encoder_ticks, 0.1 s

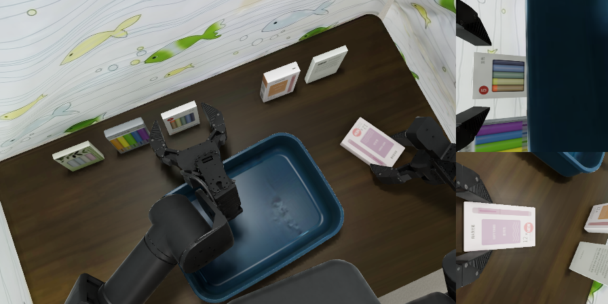R joints -37 -111 90 -132 -67 7 -3, 266 -381 13, 42 25 -87, 51 -86 0, 75. L joints -26 21 -55 -116 -123 -29 -77, 495 13 101, 91 1 -41, -1 100 0, 97. Camera 161 37 1032, 23 -9 -97, -37 -93 0
1628,785,3069,541,1282,2130,2017,75,1753,2283,1425,731,649,1715,1171,97

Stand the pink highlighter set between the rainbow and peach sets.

1619,766,3037,516,1289,2156,2027,68,1764,2295,1425,695,657,1711,1151,97
